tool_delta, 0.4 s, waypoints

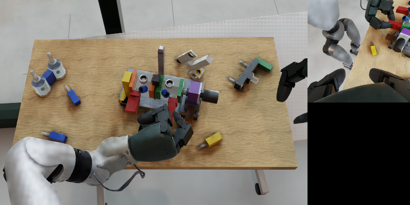R 225 555 275, -59 74 -33, -35 13 93, 41, tips -28 53 125, -26 100 122, -53 37 50. L 16 645 309, 28 34 90, 96 -12 -26, 14, tips 16 70 117, 19 90 114, 49 35 46. Camera 803, -3 89 46, 100 3 0

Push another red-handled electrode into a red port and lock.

R500500500500500500504t500500500i500499500m500500500 L499502501515498536486t500500500i500501500
